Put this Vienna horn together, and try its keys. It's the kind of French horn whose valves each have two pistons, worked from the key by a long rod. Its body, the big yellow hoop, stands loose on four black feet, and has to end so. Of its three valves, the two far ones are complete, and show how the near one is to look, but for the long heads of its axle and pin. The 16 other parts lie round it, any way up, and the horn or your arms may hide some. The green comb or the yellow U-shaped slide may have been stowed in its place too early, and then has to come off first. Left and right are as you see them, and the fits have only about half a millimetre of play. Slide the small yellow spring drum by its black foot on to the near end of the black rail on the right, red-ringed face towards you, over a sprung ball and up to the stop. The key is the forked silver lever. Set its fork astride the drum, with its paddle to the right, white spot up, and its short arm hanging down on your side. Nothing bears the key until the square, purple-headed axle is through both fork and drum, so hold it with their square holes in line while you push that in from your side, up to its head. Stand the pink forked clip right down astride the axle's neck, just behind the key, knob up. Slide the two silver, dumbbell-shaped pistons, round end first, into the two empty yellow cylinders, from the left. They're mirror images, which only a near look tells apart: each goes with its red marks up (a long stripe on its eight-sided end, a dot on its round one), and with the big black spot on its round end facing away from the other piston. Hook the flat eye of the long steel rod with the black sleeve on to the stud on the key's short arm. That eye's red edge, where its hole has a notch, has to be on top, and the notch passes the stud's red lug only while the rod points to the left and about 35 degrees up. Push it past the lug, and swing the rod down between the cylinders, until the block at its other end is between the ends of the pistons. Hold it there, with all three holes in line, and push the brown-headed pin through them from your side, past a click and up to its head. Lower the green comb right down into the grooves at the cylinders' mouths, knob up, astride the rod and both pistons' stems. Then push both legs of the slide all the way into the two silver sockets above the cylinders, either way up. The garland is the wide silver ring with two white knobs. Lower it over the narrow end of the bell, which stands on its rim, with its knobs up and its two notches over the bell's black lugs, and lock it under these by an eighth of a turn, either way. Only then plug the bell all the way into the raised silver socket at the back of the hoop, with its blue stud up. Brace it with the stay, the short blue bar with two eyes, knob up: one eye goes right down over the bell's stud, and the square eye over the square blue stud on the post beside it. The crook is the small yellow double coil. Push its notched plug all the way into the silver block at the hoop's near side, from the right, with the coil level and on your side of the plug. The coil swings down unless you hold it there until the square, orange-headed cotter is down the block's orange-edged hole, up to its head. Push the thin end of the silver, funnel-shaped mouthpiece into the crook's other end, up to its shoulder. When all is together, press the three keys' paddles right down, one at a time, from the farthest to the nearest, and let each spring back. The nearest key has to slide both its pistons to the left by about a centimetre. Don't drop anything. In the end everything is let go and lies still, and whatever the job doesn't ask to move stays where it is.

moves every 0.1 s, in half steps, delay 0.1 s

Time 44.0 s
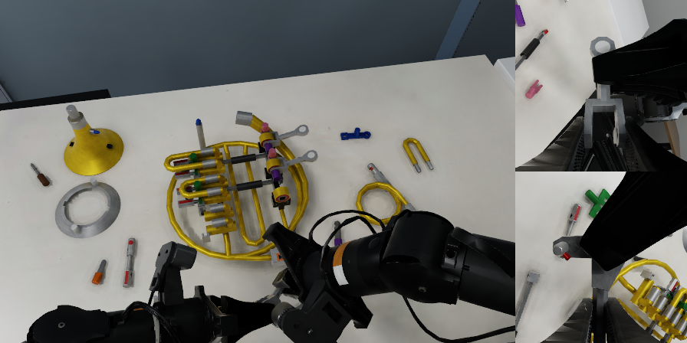C556 R507639297452586519430450551010 L502638287591535523541413472026

R500498502500500500515
R500498502500500500515
R498500502500500500511
R498500500 L500496498
L503496496
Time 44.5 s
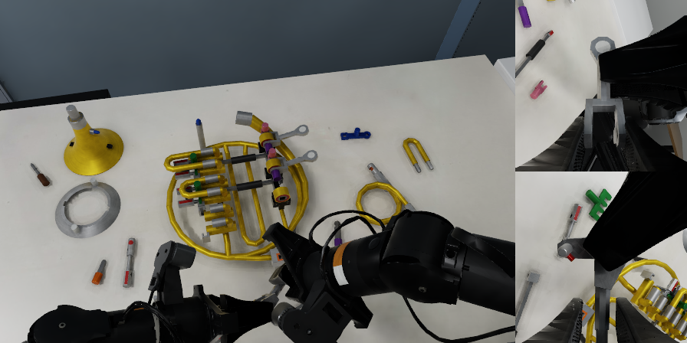C556 R507639297453586519430450551023 L501639288590537524542413473026

L503496496
R504492501 L501496496
R509484497 L501496496
R517470495 L501496496
R524462492
R519472493
R514488498
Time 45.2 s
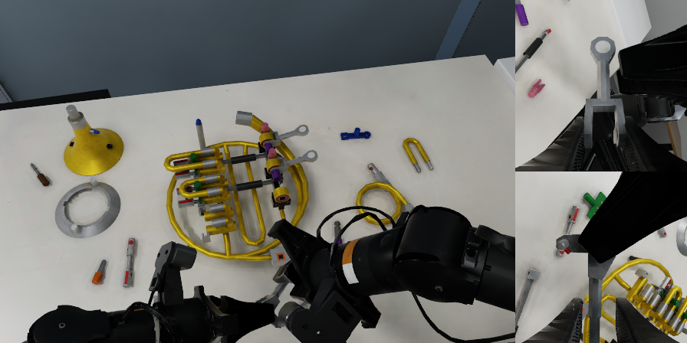C556 R508634296451585519430449550023 L502638287590536523542413473026

R510500502
R508502501
R506502501
R506502501
R506502501
R504500501
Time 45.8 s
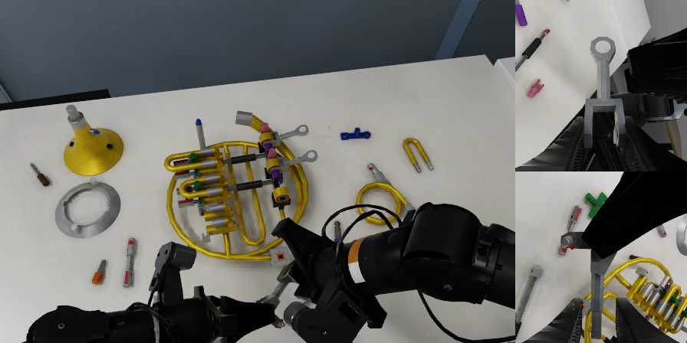C556 R509633295452586518429450550023 L502638287590536523541413473026

hold
hold
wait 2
R500496502498504500505 L497502504508502503490
R497492504496506499505 L497504508513504508490
R495488507494512499500 L492504515524508516490
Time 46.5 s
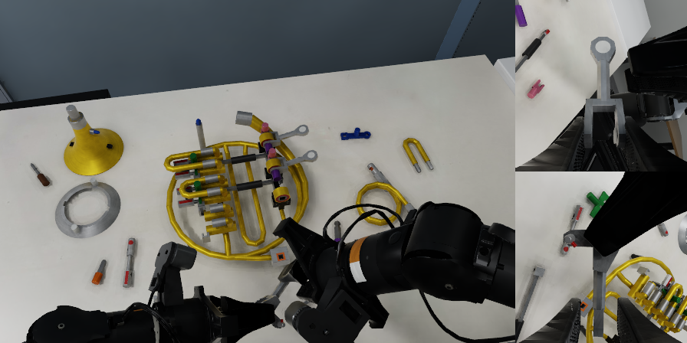C556 R510632295452586518430450551027 L502638287590536523542414471026

R494488511492516497500 L489504520533512523490
R492494513488518496500 L485502528540512527490
R492498515486520496500 L483500530542512527490
R492500515486520498500 L483500532544510527490
R490500515486520500500 L483498534544510527490
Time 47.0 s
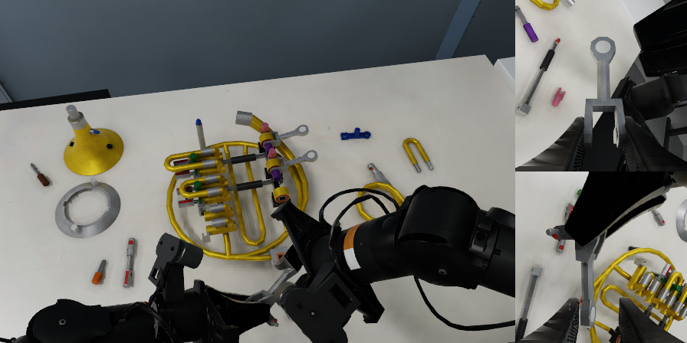C556 R509629298455587519435453560028 L500639289587544522549429449026

R490500515484518501500 L482496536544510527490
R488502512483518503500 L485496534544510527490
R486504510481516505500 L485494532544510527490
R484504510481516505500 L485494532544512527490
R484506512479516507500 L485492532544512527490
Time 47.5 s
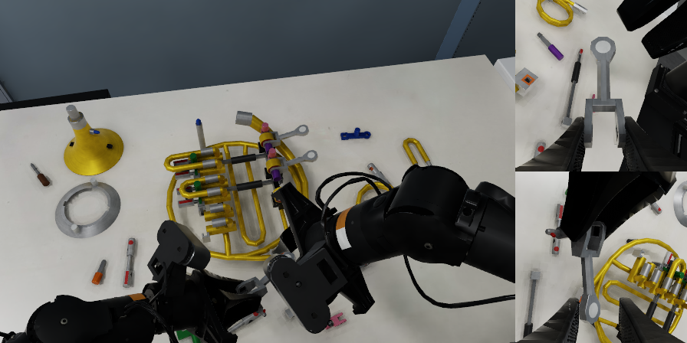C556 R507628302456588517443458571028 L497640294580553528554456428026

R484506512478514509500 L485492532546512528490
R484508512478512509500 L487492532546512528490
R482508511480510511500 L487490532544512527490
R480510511482508511500 L487490532545512525490
R480510511482508513500 L485488532543510525490
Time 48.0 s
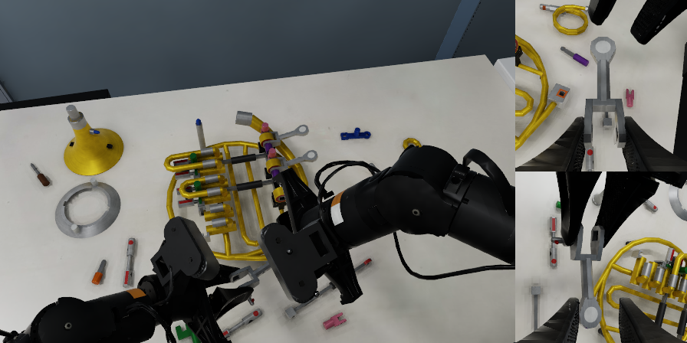C556 R506629305452587511453464581028 L494641298573558535550488414026

R483510507486504510500 L490490525532506517490
R482510509488504510500 L490490523528504515490
R482512509488504510500 L490492523530506517490
R484514512488504510500 L491494521530506517490
R484516510489504508500 L489496519526506516490
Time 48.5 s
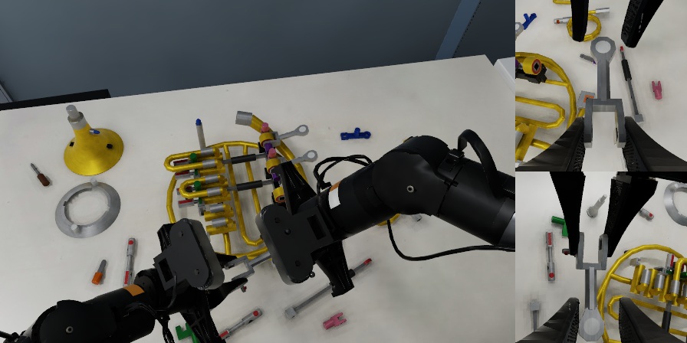C556 R503630307447584505458468585028 L492640301569559542544513411026

R485518508489502508500 L489498519524504514490
R487516504491502505500 L492498515515502508490
R491514503493502503500 L494498511510498504490
R494512501 L496496510
R496512501 L496496510500494498490
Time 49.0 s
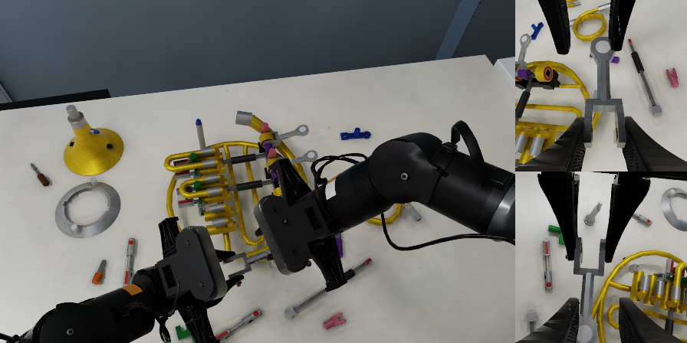C556 R502631308444583502460470586028 L491640303566559546537528411026

R496512499 L497496508500494498490
R496512499 L497496508500494498490
R496508499 L499496506
R496506499 L499498504
R498502500
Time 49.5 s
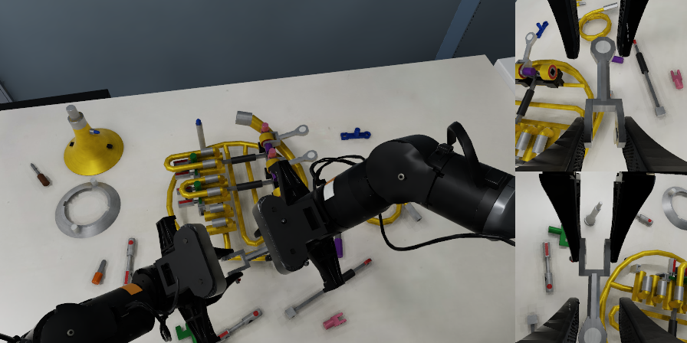C556 R501632308443582502461471587028 L491640304566558547539527412026

hold
hold
hold
R496510497
R493518495
R491518494
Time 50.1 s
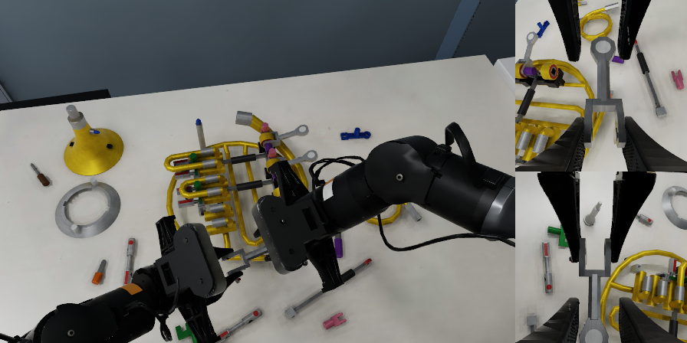C556 R501633308443582502461471588028 L491640304566559548539527412026

R490516496
R488514496
R488516496
R490512496
R490512498
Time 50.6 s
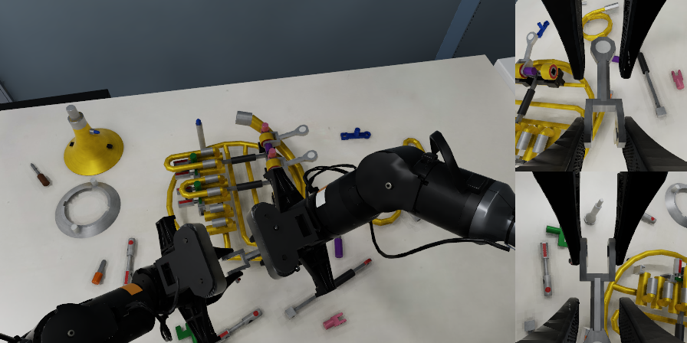C556 R500636308443582502461471588028 L491640304566559548539527412026

R488512498
R490510496
R494504497
R496500497
R496500497
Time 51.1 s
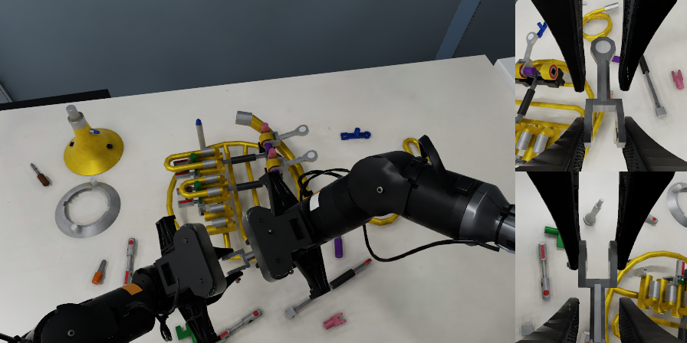C556 R498638308443582502461471588028 L491640304566559548539527412026

R497500495
R498500498
R498498498
R498498498498498500481
R500500498498500500481
R500498500500500500490
hold
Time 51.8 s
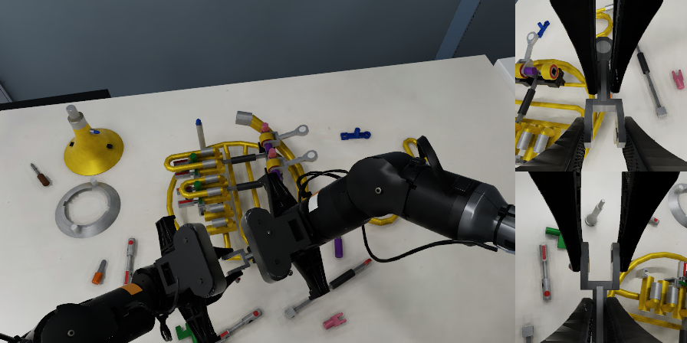C556 R498638308444583501461472588010 L491640304566558548540527412026

hold
hold
R500498500500500500490
R500498500500500500490
R500498500500498500491
